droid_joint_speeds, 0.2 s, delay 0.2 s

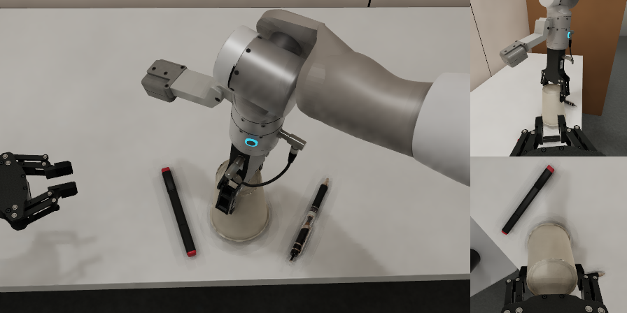R joints 105 10 -112 -73 98 67 7, 457 11 107, 5 8 -100, 89 -46 0, 64. L joints -87 81 117 -94 -80 -31 -51, 400 211 207, 36 -93 -11, -93 -37 0, 21. Camera 61 -15 854, 51 4 -86, 7 -100 -1

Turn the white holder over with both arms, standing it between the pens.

[0.02, -0.03, -0.07, 0.01, 0.05, -0.05, 0.01, 0.69, 0.00, 0.00, 0.00, 0.00, 0.00, 0.00, 0.00, 0.70]
